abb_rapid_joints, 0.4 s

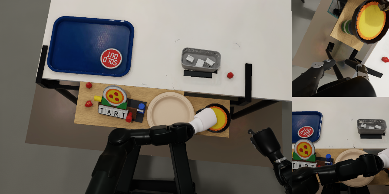R joints 6 -78 12 -18 -27 -6 -1, 348 -378 116, 29 17 -94, 81 48 34, 18, tips 0 102 181, 1 137 179, -8 100 123, -30 101 120, -51 110 120. L joints -59 -1 -62 11 64 -4 -38, 394 -186 58, 5 -10 -99, 43 -89 11, 0, tips 11 116 181, 10 136 181, 14 106 127, 37 110 123, 59 116 121. Camera 226 54 1233, 22 2 -98, 9 -100 0
T_ROB_R: MoveAbsJ [6.4,-77.6,12.4,-17.8,-27.4,-5.9,-1.4], vmax, fine, tool0;
T_ROB_R: g_MoveTo 18.2;
T_ROB_R: Set_thumb [-0.1,102.3,181.5];
T_ROB_R: Set_index [1.2,136.8,178.7];
T_ROB_R: Set_middle [-7.9,100.3,123.4];
T_ROB_R: Set_ring [-29.8,100.9,120.1];
T_ROB_R: Set_little [-51.3,110.0,120.0];
T_ROB_L: MoveAbsJ [-58.8,-1.4,-62.1,11.4,63.6,-3.8,-38.2], vmax, fine, tool0;
T_ROB_L: g_MoveTo 0.1;
T_ROB_L: Set_thumb [11.4,116.3,180.8];
T_ROB_L: Set_index [10.4,135.6,180.7];
T_ROB_L: Set_middle [14.4,105.7,127.1];
T_ROB_L: Set_ring [36.8,110.2,123.1];
T_ROB_L: Set_little [58.9,116.0,120.7];

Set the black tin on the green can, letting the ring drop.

T_ROB_R: MoveAbsJ [6.0,-78.6,14.1,-17.9,-26.9,-5.2,-2.7], vmax, fine, tool0;
T_ROB_R: g_MoveTo 16.0;
T_ROB_R: Set_thumb [-0.1,102.0,181.6];
T_ROB_R: Set_index [1.2,137.0,178.8];
T_ROB_R: Set_ring [-29.7,100.9,120.0];
T_ROB_L: MoveAbsJ [-59.1,-3.3,-63.0,14.7,63.9,-5.6,-34.7], vmax, fine, tool0;
T_ROB_L: g_MoveTo 0.0;
T_ROB_L: Set_thumb [11.4,115.8,181.0];
T_ROB_L: Set_index [10.5,136.1,180.9];
T_ROB_L: Set_ring [36.8,110.2,123.0];
